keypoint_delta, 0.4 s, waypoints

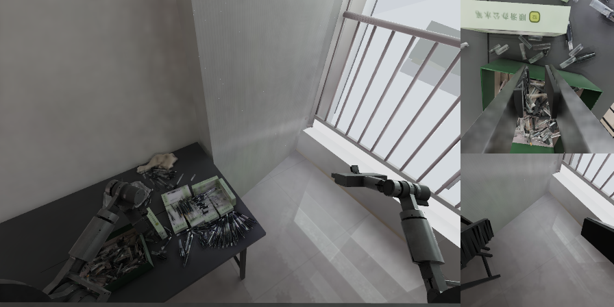R 506 819 640, -2 68 73, 100 2 0, 96. L -423 915 446, 0 100 0, 70 0 -72, 16. Base. Camera 1055, -2 72 70, 100 3 0

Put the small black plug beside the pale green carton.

L462516503507499515499500487 B500500500
